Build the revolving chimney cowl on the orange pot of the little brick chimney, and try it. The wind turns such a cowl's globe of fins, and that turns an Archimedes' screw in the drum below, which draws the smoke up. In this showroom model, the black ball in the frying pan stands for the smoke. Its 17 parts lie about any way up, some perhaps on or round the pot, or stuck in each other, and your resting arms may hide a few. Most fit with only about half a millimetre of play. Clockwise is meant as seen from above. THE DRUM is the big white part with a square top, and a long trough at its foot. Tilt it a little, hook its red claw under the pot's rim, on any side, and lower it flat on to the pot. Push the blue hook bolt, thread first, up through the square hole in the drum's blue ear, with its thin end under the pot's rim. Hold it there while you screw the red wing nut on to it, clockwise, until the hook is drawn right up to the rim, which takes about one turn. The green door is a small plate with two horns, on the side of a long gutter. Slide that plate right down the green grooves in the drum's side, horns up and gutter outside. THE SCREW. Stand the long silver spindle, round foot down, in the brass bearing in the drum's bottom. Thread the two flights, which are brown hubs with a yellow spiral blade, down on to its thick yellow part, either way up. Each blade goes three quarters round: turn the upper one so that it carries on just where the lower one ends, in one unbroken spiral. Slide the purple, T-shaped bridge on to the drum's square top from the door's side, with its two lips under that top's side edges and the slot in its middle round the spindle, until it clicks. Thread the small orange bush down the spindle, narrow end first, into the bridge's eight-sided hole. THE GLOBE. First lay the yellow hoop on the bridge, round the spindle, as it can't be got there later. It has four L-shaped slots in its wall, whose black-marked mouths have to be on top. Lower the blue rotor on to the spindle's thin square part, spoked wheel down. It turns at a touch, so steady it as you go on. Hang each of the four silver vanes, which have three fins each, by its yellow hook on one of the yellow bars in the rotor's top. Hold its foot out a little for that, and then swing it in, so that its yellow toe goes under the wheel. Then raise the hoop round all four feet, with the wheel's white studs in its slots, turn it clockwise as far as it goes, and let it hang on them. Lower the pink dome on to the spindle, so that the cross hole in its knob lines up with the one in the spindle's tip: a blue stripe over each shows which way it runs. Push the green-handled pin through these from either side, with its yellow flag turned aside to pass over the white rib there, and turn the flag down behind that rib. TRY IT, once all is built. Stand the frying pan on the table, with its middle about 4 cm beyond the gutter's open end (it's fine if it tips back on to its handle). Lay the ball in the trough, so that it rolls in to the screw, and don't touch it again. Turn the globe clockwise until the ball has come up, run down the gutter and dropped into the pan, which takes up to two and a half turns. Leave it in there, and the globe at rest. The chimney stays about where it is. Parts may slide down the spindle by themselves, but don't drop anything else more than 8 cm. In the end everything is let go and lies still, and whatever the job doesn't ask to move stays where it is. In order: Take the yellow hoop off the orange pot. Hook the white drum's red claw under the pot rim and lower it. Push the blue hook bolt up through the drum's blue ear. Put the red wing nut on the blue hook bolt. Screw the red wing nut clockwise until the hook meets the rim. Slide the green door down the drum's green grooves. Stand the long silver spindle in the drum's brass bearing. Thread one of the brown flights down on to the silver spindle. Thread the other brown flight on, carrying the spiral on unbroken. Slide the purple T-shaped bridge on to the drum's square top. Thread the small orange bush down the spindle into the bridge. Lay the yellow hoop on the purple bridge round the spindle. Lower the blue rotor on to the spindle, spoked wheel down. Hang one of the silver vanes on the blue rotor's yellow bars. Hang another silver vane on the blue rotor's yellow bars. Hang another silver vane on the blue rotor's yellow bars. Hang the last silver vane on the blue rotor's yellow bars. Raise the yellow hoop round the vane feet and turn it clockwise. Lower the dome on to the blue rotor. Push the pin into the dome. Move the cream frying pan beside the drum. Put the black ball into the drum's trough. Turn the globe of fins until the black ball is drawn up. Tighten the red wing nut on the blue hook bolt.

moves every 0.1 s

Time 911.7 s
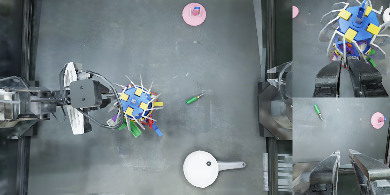C586 R574624274458589518490475596014 L483631263572568512517499402002

R484504503500501505514 L502499500500501499514
R468508505500501509514 L501499500501501499508
R454514504500501513508 L502497501
R448518502499500515500 L501498501
